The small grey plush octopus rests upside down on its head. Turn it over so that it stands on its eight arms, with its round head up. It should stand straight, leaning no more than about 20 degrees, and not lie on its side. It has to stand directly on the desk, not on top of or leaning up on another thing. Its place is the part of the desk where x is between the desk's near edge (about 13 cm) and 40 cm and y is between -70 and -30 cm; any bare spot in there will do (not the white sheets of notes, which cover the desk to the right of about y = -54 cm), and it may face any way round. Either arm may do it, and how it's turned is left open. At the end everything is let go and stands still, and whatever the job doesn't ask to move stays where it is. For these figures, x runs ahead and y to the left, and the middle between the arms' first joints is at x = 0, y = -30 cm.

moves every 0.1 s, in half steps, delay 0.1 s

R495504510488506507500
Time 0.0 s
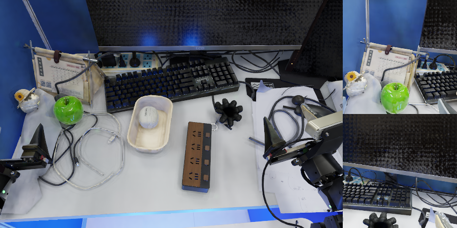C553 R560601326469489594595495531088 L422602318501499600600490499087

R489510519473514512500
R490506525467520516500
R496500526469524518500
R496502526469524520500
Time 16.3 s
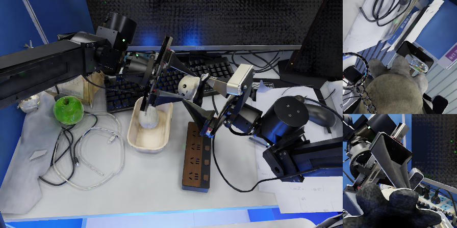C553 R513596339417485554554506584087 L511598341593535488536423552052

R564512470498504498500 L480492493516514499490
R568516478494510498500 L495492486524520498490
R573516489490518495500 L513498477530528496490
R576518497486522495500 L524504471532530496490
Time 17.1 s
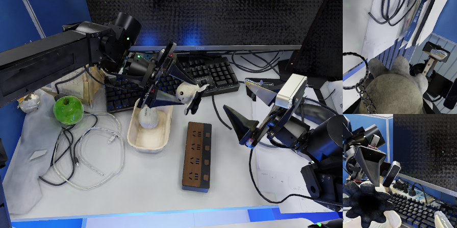C553 R536594333426485565566502575087 L511601339588542481546415524052

R562522510484522495500 L523504479526522496490
R571520511484526495500 L523504479528524496490
R562520510484524497500 L521500481524522496490
R562520510484522497500 L521502479526524498490
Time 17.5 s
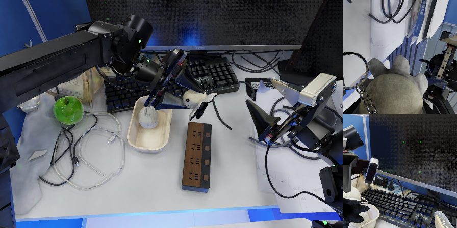C553 R548593334436489576577502564087 L515604336585547477549413505052

R571516511484526497500 L523504479528526498490
R562512508488522497500 L523502481524522496490
R562512508486522497500 L523504479524522496490
R572510509486526497500 L523504481528524496490
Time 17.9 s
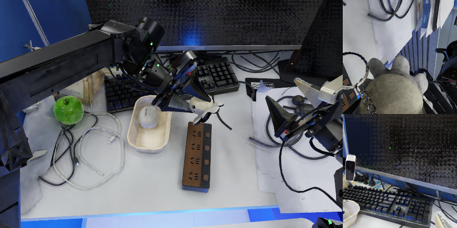C553 R559593335448493585585501553087 L518606334582551474549414486052

R564510508488524499500 L521502481526522498490
R564512508488522499500 L523502479526522498490
R574510509488526497500 L525502482528524496490
R564508508490524497500 L523502483524522496490
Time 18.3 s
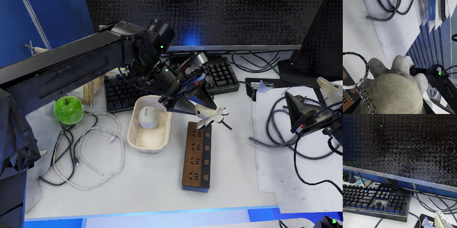C553 R571592336461497592592500539087 L521609332578557473547419466052

R534514504492512501500 L523506479526524498490
R514514503492504503500 L527506480532528498490
R506512502494502504500 L532508476536532498490
R506512502494502504500 L532510474536534496490
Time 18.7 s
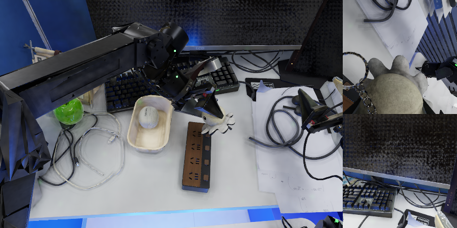C553 R577591337467499594594499533087 L525612330573563473542427446052

R506512502494504504500 L532512476538532498490
R506512502494504504500 L532510476538532496490
R506510502496502504500 L534508476538532496490
R504506502 L535508480538532496490
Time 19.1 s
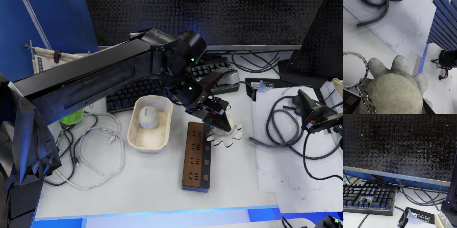C553 R577593337468500595595501532087 L530616326567570474531443424052

L535512482538532496490
L535512480538534496490
L533520482538534496490
L531528482538532496490
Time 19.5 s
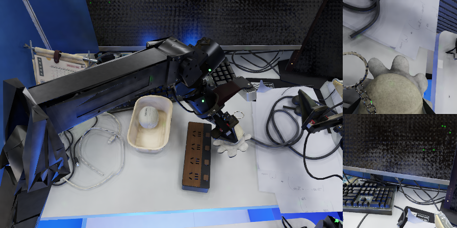C553 R578593337468500595595501532087 L535620323561576479516462409052

L527540486536530496490
L523544487532528498490
L519534491526524496490
L516526493520518495490
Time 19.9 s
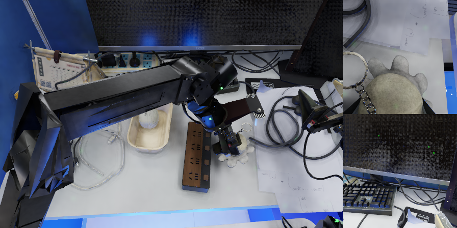C553 R578593337468500595595501532087 L539628321557581485501482402052

L514520493516516495490
L514516493514514495490
L513512491510512495490
L513510491508510495490
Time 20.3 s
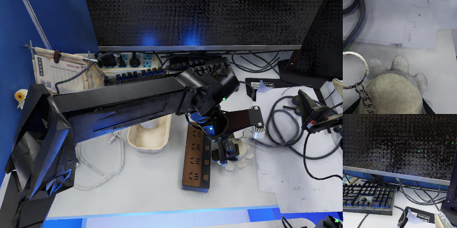C553 R578593337468500595595501532087 L540634321555583489493492401052

L512508493508510495490
L512508493508510497490
L513508491506510496490
L511504491504508496490
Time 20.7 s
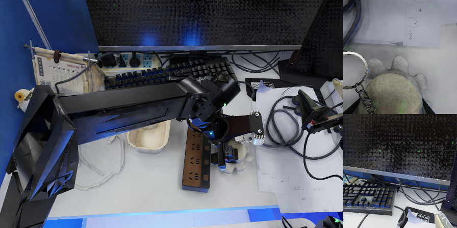C553 R578593337468500595595501532087 L540637321555583491489497401052

L509498491502506496490
L508494493500504496490
L508494493500504496490
L508492493500504494490
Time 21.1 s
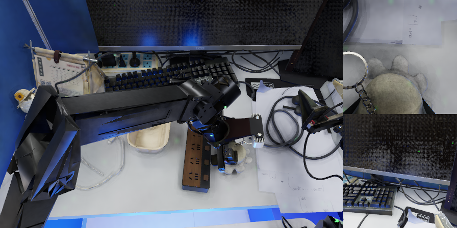C553 R578593337468500595595501532087 L540638321555583492488498401052

L508492493500504494490
L508492493
L506490492
L504492496
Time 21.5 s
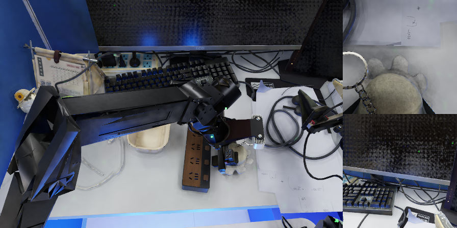C553 R578593337468500595595501532087 L541638320555583491487498401052

L502494498
L500496500
hold
hold
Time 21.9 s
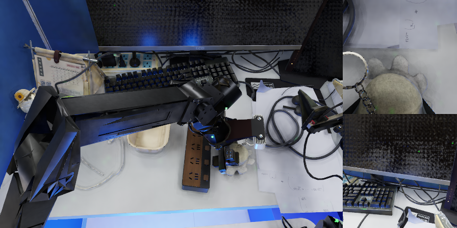C553 R578593337468500595595501532087 L541638320556582491486498401052

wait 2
L498504500
L498510500
L498510502
L498512502
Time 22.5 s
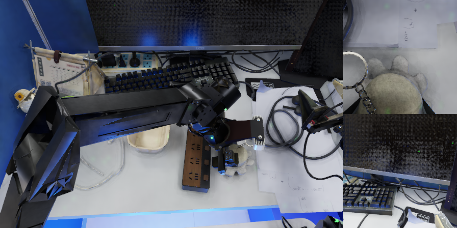C553 R578593337468500595595501532087 L541638320556582491486498401052

L498516502
L498514500
L500514502
L498518502
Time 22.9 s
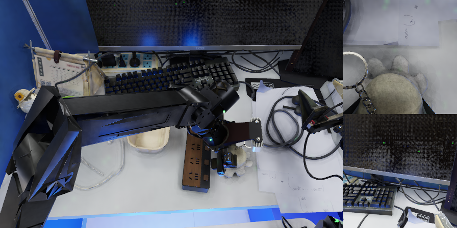C553 R578593337468500595595501532087 L541640320557582491486499401052

L498516502
L498520502
L500522500
L498522500
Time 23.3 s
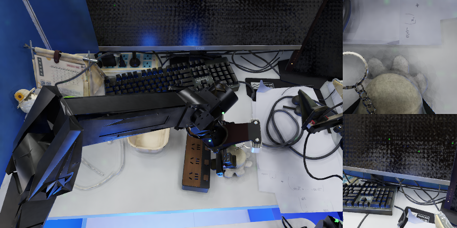C553 R578593337468500595595501532087 L541641320557582492486499401052

L498524500
L500524500
L498526500
L496532502
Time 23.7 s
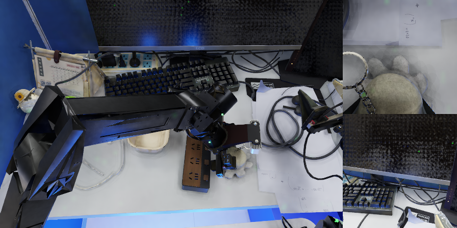C553 R578593337468500595595501532087 L541642320559581491486499401052

L494538502499498508490
L500500500500500500490
L500500500
L498506500
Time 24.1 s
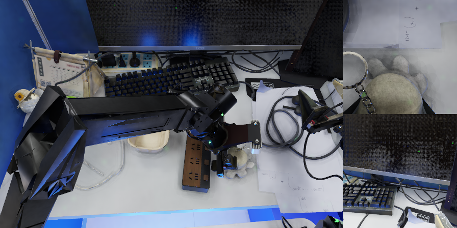C553 R578593337468500595595501532087 L542642320560580491485499401052

L498506500
L498506500500500502536
L498506500500500502536
L498506500500500502530
L498506500500500502510
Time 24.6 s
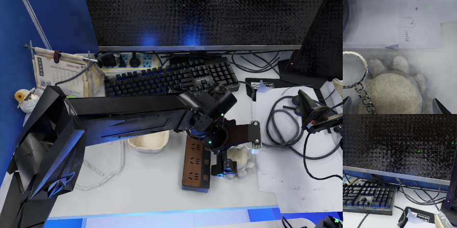C553 R578593337468500595595501532087 L542642320560580491485499401081

L498506500
L498504500
L500504500
L486486501
L474468504
L466446506
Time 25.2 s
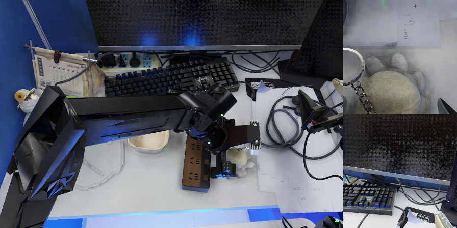C553 R578593337468500595595501532087 L541642319559580490485499401086

L467428508
L468422506
L470416502
L482442499
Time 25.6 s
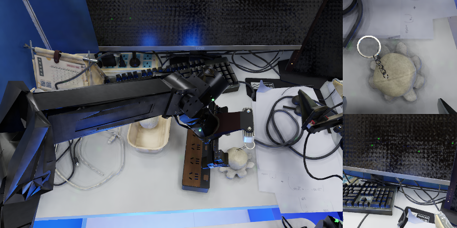C553 R578593337468500595595501532087 L535630321558581491486500401086

L492472498
L498494496
L500494496
L500494496
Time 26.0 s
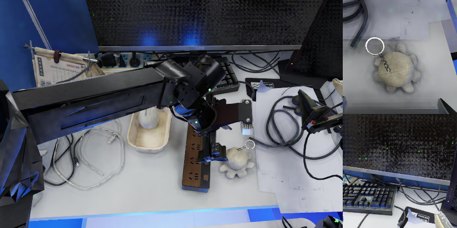C553 R578593337468500595595501532087 L533625321559581491485500401086

L500496498
L500496498
hold
hold
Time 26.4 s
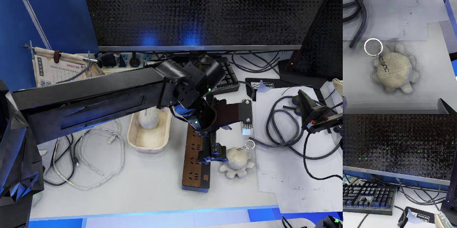C553 R578593337468500595595501532087 L533625321559580490485499401086

hold
hold
hold
hold
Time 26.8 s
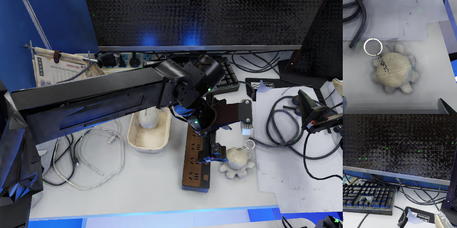C553 R578593337468500595595501532087 L533625321559580490485499401086

hold
hold
hold
hold
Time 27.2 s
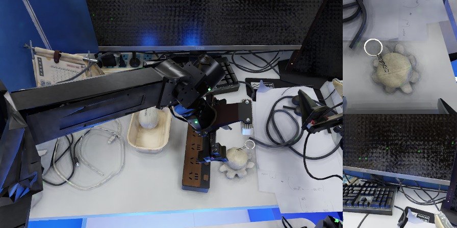C553 R578593337468500595595501532087 L533625321559580490485499401086

hold
hold
hold
hold
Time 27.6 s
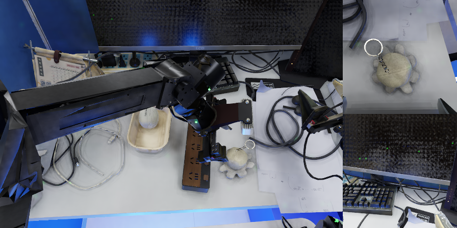C553 R578593337468500595595501532087 L533625321559580490485499401086

done
